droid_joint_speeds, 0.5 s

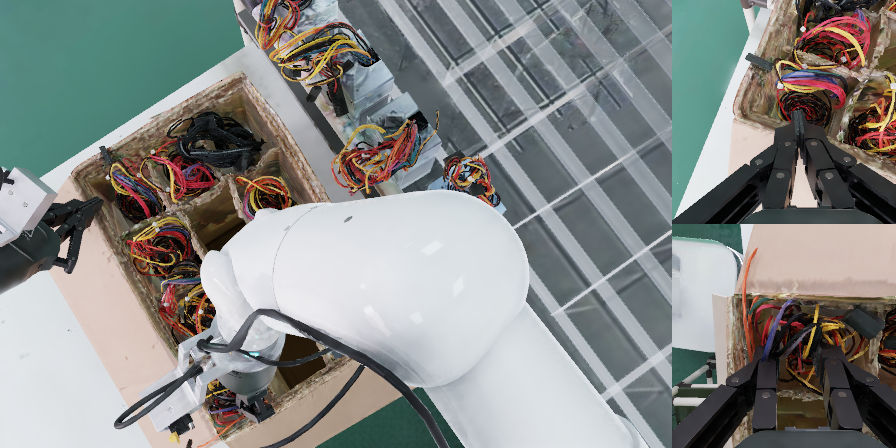R joints -32 105 23 82 0 -36 17, 288 46 260, -14 23 -96, 99 12 -12, 25. L joints -100 60 50 -36 82 72 -17, 571 113 293, 30 -60 -74, -89 -45 0, 0. Camera 233 -63 1305, 19 -9 -98, -42 -91 0

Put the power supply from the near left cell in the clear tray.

[0.05, -0.02, 0.07, 0.00, -0.05, -0.05, 0.07, 1.00, 0.00, 0.00, 0.00, 0.00, 0.00, 0.00, 0.00, 1.00]
